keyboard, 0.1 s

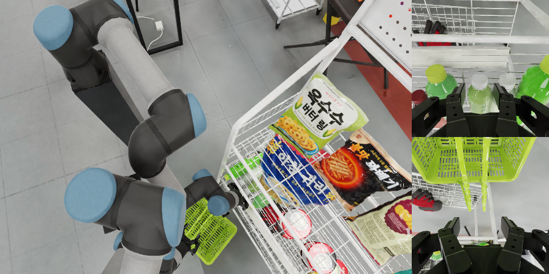R -64 1218 -31, 43 70 57, -77 -5 64, 60. L 181 1182 139, 48 84 26, -52 3 85, 42. Camera 1634, 0 94 34, 100 0 0

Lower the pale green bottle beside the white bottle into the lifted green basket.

L> r1
